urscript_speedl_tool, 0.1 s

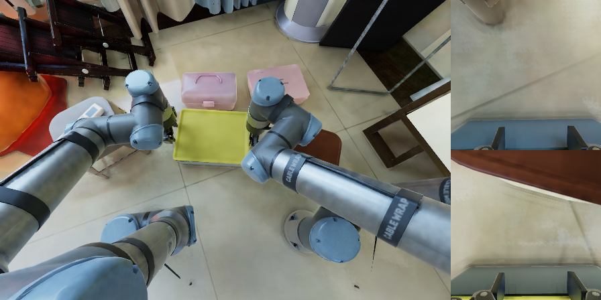R 108 674 278, 0 100 0, -6 0 -100, 63. L -215 674 299, -1 100 0, 7 0 100, 64. Camera 766, 0 95 31, 100 0 0

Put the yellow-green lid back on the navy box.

speedl(in_tool([0.000, 0.005, 0.009, 0.00, 0.00, 0.00]), a=5) # right
rq_move(70) # right
speedl(in_tool([0.000, -0.004, 0.006, 0.00, 0.00, 0.00]), a=5) # left
rq_move(71) # left
